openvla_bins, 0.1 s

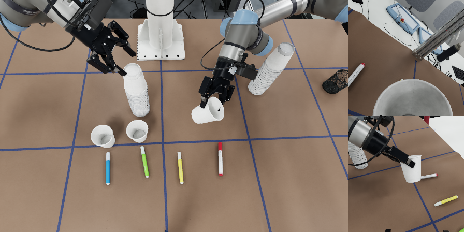R -134 -154 559, 60 47 64, -29 88 -37, 71. L 129 -26 669, -32 91 25, -77 -10 -63, 80. Camera 825, 5 -41 -91

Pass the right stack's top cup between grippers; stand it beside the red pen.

126 127 132 132 112 133 207 140 135 141 128 149 115 231
